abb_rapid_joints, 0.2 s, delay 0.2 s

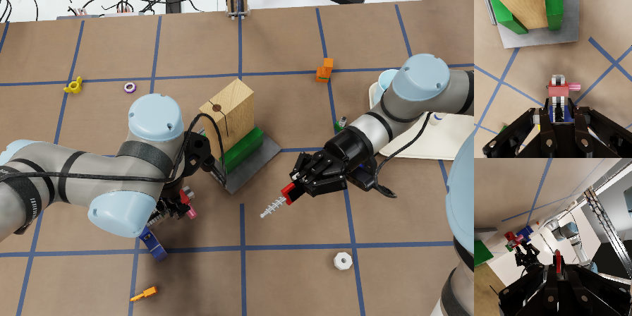R joints 82 -57 99 -46 -44 -324, 386 -102 167, -58 82 -4, -69 -46 55, 11. L joints -106 -101 -119 -59 97 36, 400 154 75, -10 14 -98, -79 -61 0, 42. Camera 170 -22 809, 41 3 -91, -2 -100 -4
T_ROB_R: MoveAbsJ [81.6,-57.3,99.5,-45.5,-44.0,-324.4], vmax, fine, tool0;
T_ROB_R: g_MoveTo 10.7;
T_ROB_L: MoveAbsJ [-105.5,-101.2,-118.7,-58.5,97.1,36.0], vmax, fine, tool0;
T_ROB_L: g_MoveTo 41.9;

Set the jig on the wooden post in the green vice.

T_ROB_R: g_MoveTo 0.0;
T_ROB_L: MoveAbsJ [-105.4,-102.4,-119.8,-56.8,97.3,36.1], vmax, fine, tool0;
T_ROB_L: g_MoveTo 2.2;
